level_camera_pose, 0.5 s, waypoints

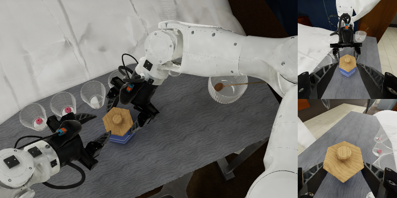R -73 921 301, -47 71 -53, -75 0 66, 72. L -119 823 257, 59 57 57, 69 0 -72, 51. Camera 967, 0 93 37, 100 0 0
R482730325453571447425500566072 L470706314559557557569500428051

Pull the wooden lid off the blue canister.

R482730325453571447425500566061 L478717321559558557569500428049
